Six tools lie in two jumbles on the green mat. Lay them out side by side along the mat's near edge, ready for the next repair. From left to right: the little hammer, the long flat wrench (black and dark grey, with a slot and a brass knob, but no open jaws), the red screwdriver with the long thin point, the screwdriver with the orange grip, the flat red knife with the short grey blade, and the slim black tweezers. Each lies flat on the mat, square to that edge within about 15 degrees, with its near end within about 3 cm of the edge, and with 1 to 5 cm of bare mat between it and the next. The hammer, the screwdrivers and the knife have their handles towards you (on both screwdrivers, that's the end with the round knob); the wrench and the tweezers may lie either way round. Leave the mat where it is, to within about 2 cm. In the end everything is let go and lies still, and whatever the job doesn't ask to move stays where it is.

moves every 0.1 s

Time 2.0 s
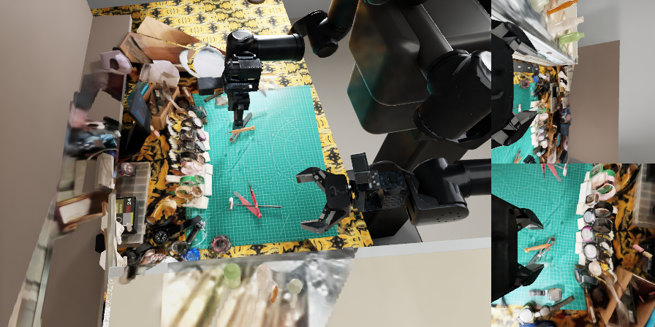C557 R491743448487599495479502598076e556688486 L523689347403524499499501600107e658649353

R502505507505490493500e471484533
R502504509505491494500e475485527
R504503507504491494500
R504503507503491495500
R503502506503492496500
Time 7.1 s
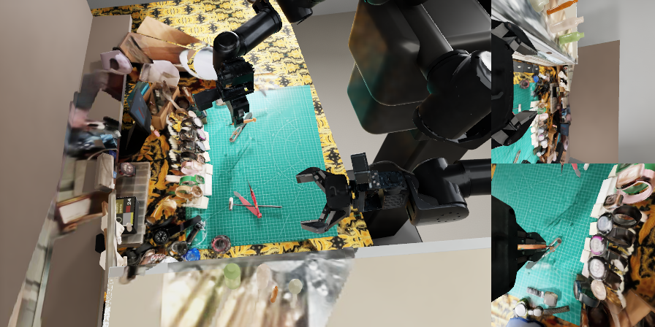C557 R494746448501600500462500592008e536674504 L523689347403524499499501600107e658649353

R497492501e494491509
R499499503
hold
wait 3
R511501493500502499493
R521501486500504498493
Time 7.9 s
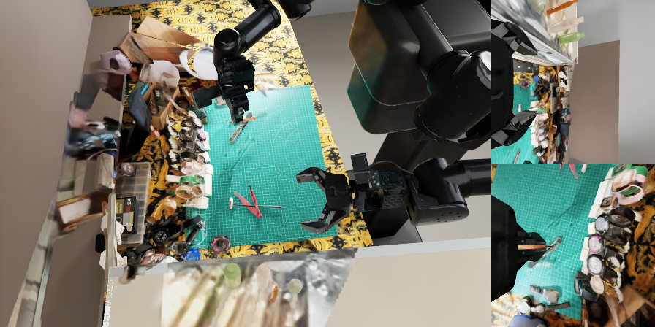C557 R495744447500600501464499593008e535672506 L523689347403524499499501600107e658649353

R529502481500504498493
R532503479500504498493e506501503
R533503478500504497493e503499504
R530502483501504497493
R528501481501505498493
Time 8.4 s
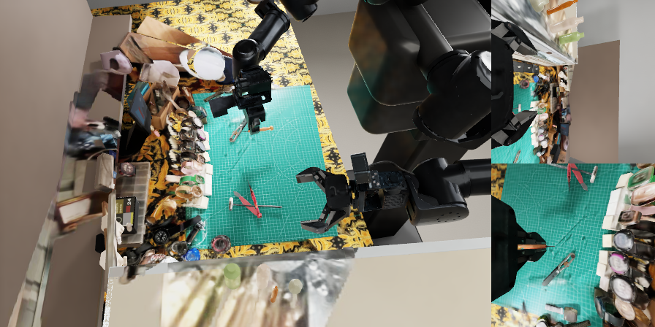C557 R508744438503600502473499596008e539674507 L523689347403524499499501600107e658649353

R532502479500505497493
R534502478499504497493e503502499
R532503479500504498493e499500500
R529502482501504498493
R528502481500504498493
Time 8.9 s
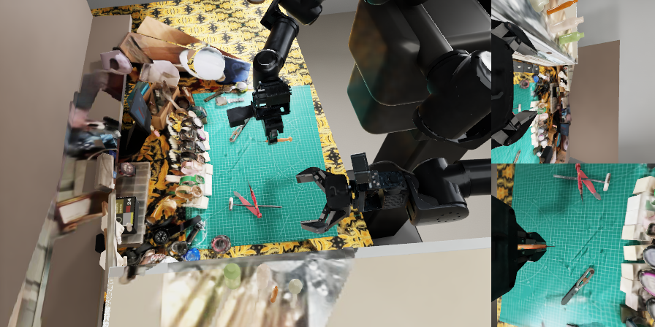C557 R523745428507600502482499598008e543677505 L523689347403524499499501600107e658649353

R531503478500504497493
R533504479500505497493e503506492
R531504479500504498493
R529505479499504498493
R519503486499503498493
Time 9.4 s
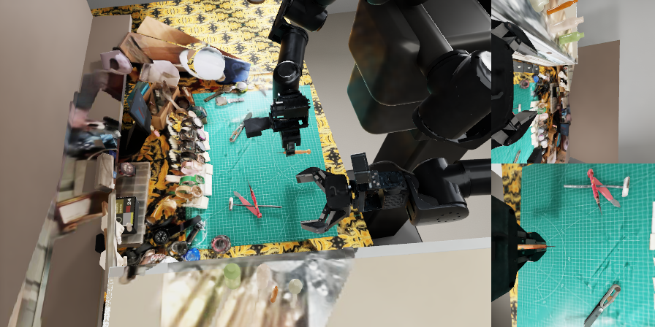C557 R537748419511599501490500600008e546681501 L523689347403524499499501600107e658649353

R518506489500502498493e497502494
R515508489500503499493e494501493
R516509488
R509505492
R505507495500501499493
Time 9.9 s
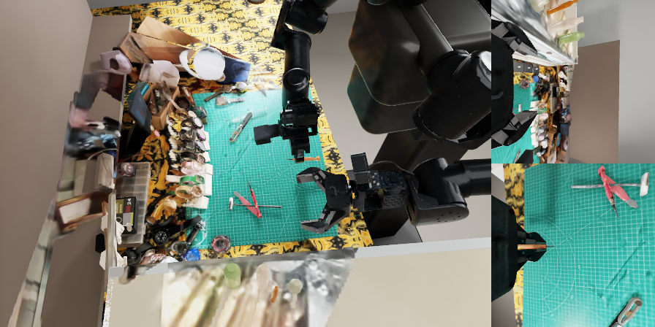C557 R543751415513599501493500600008e546682498 L523689347403524499499501600107e658649353

R503510497e491498497
R503510497e488497497
R500508498
R499508499
R501507498
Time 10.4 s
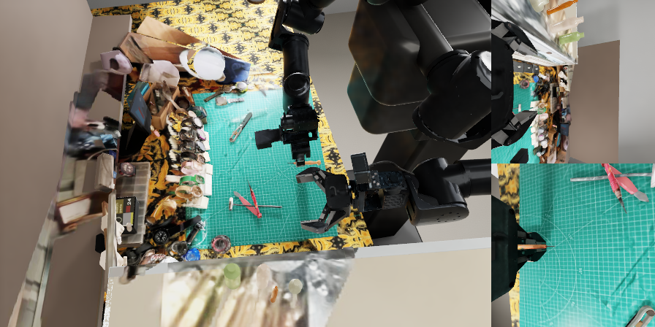C557 R544755415513599501494500600008e544681497 L523689347403524499499501600107e658649353

R502507497e492498497
R501506497e490497498
R499502499
R498500499
hold
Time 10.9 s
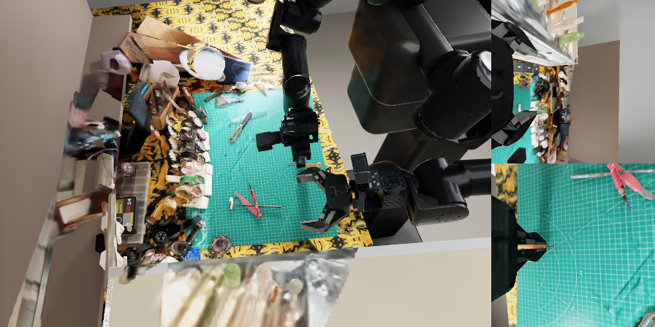C557 R545757414513599501494500600008e542681496 L523689347403524499499501600107e658649353

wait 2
R499503499
R500506499
R500504500500501500514
R501501499500500500512
R501500499500500500510
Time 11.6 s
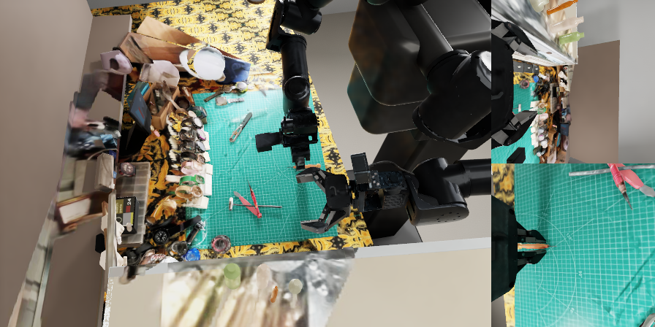C557 R544759414513599501494500600017e542681496 L523689347403524499499501600107e658649353

hold
hold
hold
hold
R498488503500498500514
R495476507500497500514
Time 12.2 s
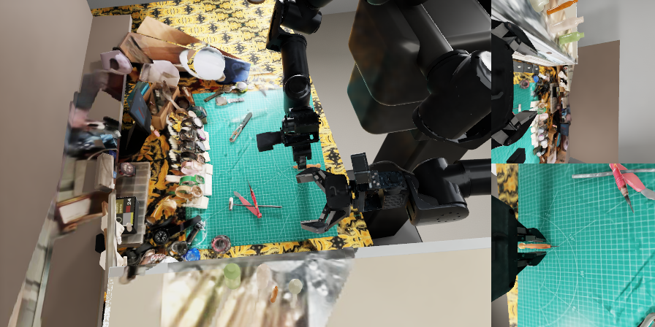C557 R545756414514599501493500600026e541680497 L523689347403524499499501600107e658649353

R485477516499492502510e479482516
R478483523499489503500e473476519
R473490529500486504500
R473492529500486503500
R474495530501486503500
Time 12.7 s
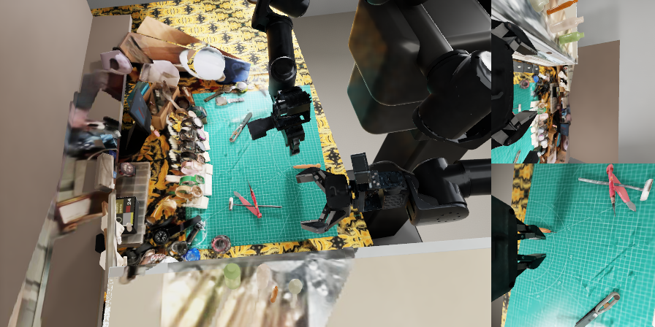C557 R537749426510599502471501596032e531670505 L523689347403524499499501600107e658649353

R474496530500486503500
R474498530500486503500
R473499531500487503500e485475514
R474499530500487503500e486476513
R472499532500486503500
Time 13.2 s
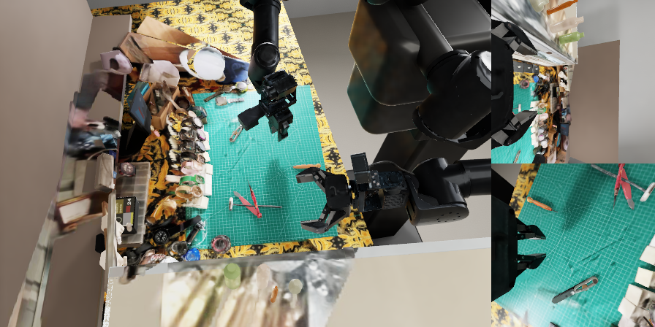C557 R526748439507600502447501585032e525660512 L523689347403524499499501600107e658649353

R473500531500486503500
R473500531500487503500
R475501530500487502500
R475501530500487502500
R475502530499487502500
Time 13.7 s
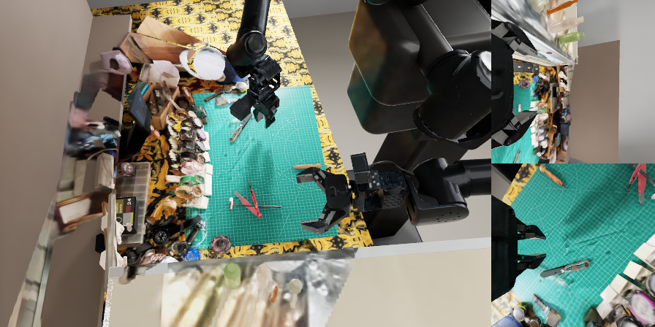C557 R515750453503600501427501568032e523652516 L523689347403524499499501600107e658649353

R476502530499487502500
R485501520500492501500
R488501516500494501500
R488503516500492501500
R487503519500493501500
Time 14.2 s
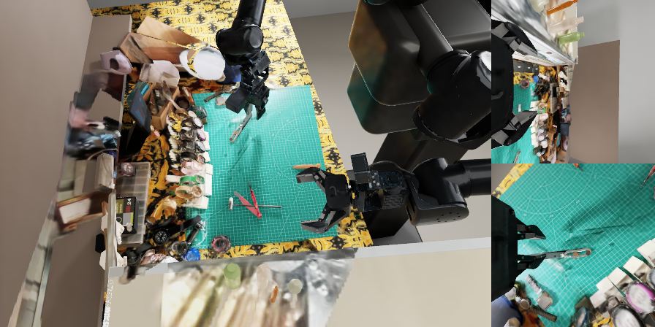C557 R508751463501600500417500555032e522648519 L523689347403524499499501600107e658649353

R491501512500495501500e504498505
R494503509500497501500
R496506505499498500500
R497507507500498499500
R497506507500498500500
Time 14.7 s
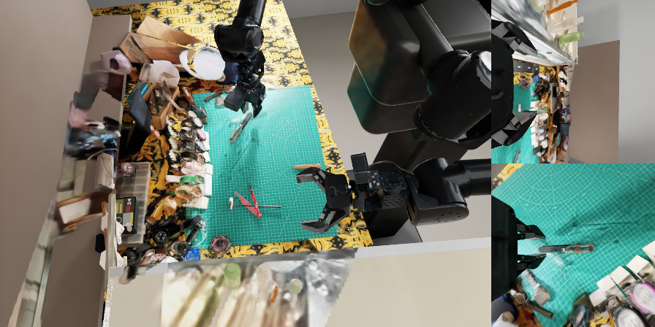C557 R505754466500600500413500550032e523648520 L523689347403524499499501600107e658649353

R496505506
R497505506500498500500
R496505507
R497503505
R497501502
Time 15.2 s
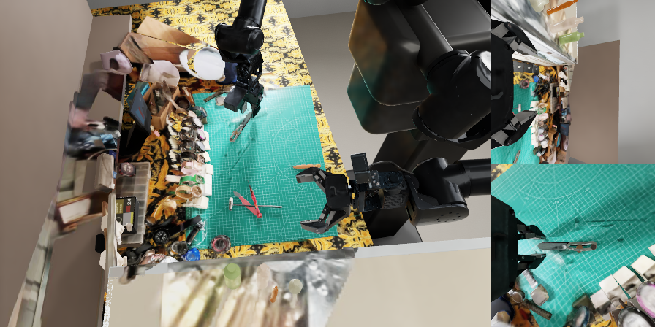C557 R504756468500600499412500548032e523647520 L523689347403524499499501600107e658649353

hold
hold
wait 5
R499489498
R498477496
R490479486
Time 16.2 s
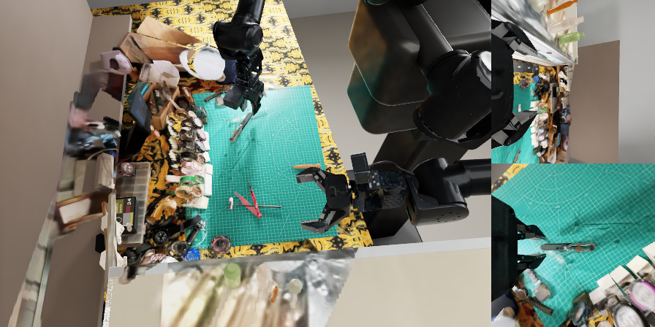C557 R504751467501600500412501548032e522647520 L523689347403524499499501600107e658649353

R484489479
R484499473
R485504473
R489512478
R492519484
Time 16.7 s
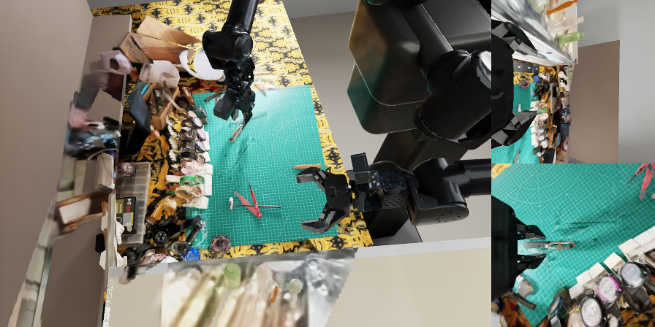C557 R496753456499600499412500548032e517650512 L523689347403524499499501600107e658649353

R497520492
R503519497
R503512500
R503506500
R502502500500499500467
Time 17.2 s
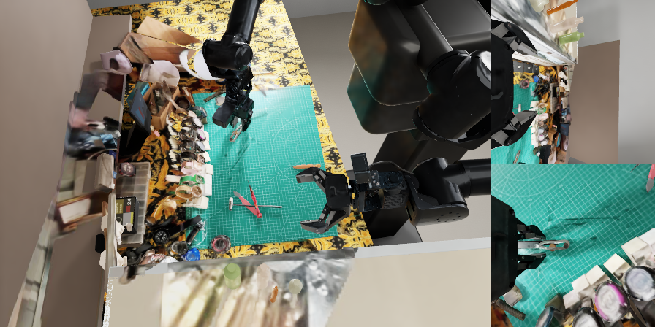C557 R496759455499600500412500548027e516653508 L523689347403524499499501600107e658649353

R502501500500499500467
R502501500500500500478
R501501500500500500482
R502501500500500500482
R502501500500500500482
R502493501
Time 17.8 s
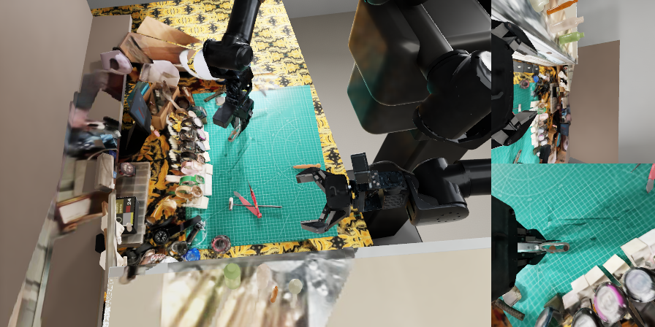C557 R496759455499600499412500547019e516653508 L523689347403524499499501600107e658649353

R502485501
R500474501
R496468500
R495479500
R496492501
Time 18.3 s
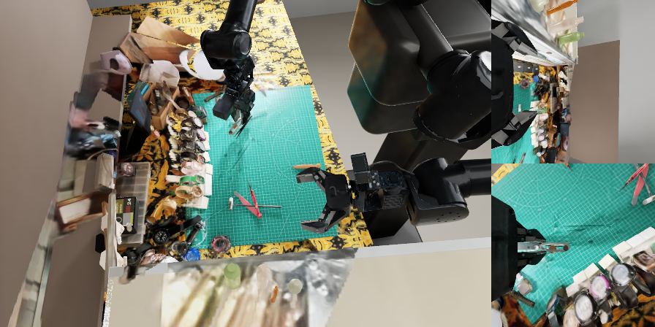C557 R496749454500600499412500547019e516649511 L523689347403524499499501600107e658649353

R499498502
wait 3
R506499491500504500490
R513499481500509500490
R520501474500511499490
R523502472500511499490
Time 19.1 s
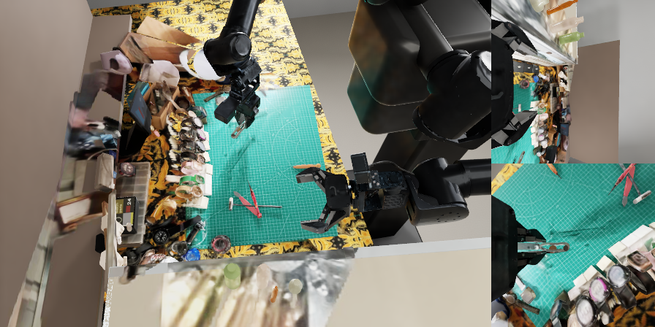C557 R501748448499600501419498558019e517653509 L523689347403524499499501600107e658649353

R523502471499511499490
R523502471499511499490
R523501472499511499490
R524501471499511499490
R524501471499511499490
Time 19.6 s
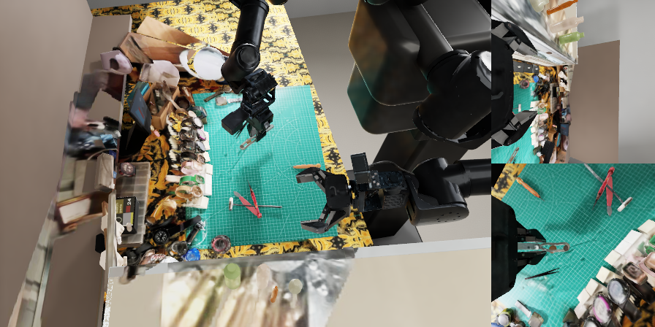C557 R509748436498600500431499573019e519660505 L523689347403524499499501600107e658649353

R524501471499510499490
R525500471499510499490
R525500471499511499490
R525500471499511498490
R525500471499511498490
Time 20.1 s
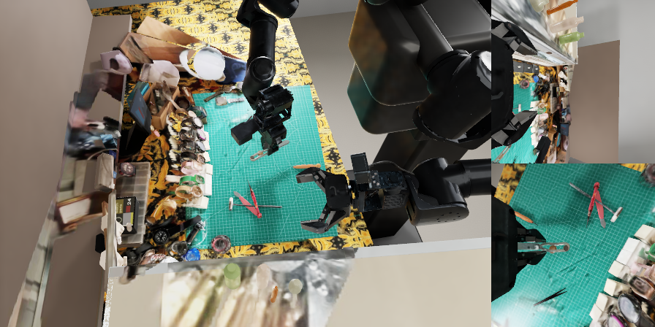C557 R520748421499600501449499586019e524668499 L523689347403524499499501600107e658649353

R525500470499511499490
R526500470499511499490
R526501471499511499490
R525501471499511499490
R525501471499511498490e507512479
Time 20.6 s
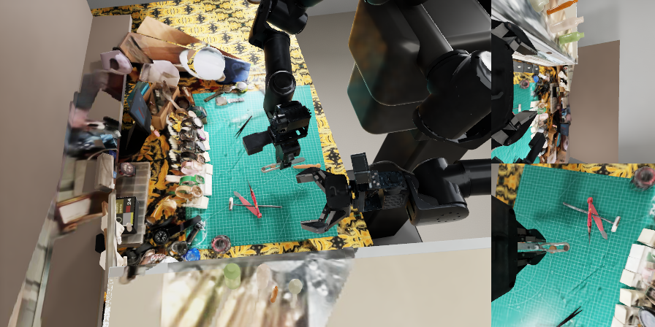C557 R530748408499600500469499595019e531676491 L523689347403524499499501600107e658649353

R525501470499511498490e505510477
R524503472500510500490
R523504472500510500490
R519504483500506498490
R516505485500505499490e501503485
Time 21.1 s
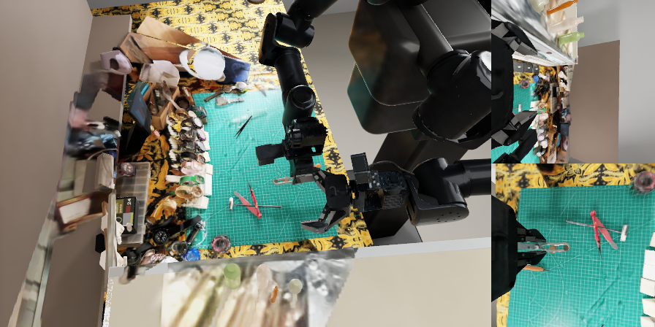C557 R539749396499600500485500599019e535681481 L523689347403524499499501600107e658649353

R513508485500506500490e500502484
R514507483500505500490
R509504490500503500490
R508507495
R505510497500501499490e494497494
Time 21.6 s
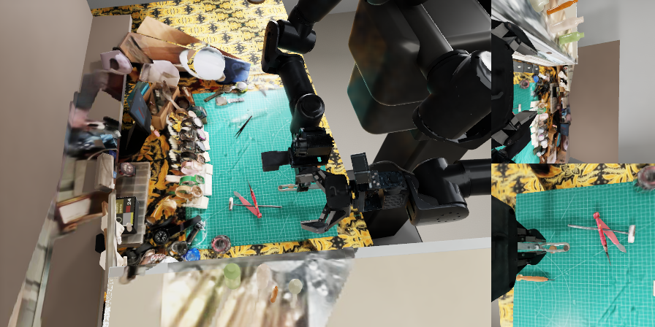C557 R543753392500600500492500600019e536682476 L523689347403524499499501600107e658649353

R504510497e492496493
R501507497
R501506496500501501490
R503507496
R504507497e496498495
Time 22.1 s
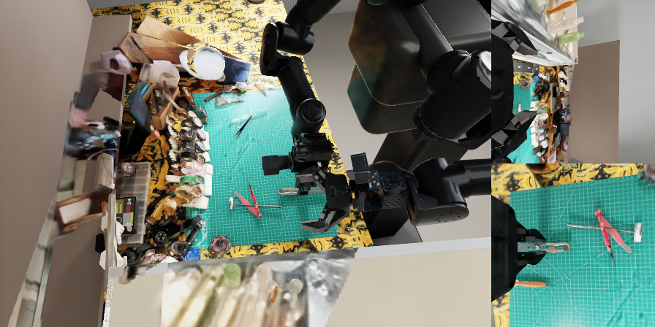C557 R543757390499600501494499600019e534682474 L523689347403524499499501600107e658649353

R505506498e494497495
R501502498
hold
hold
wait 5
R500503500
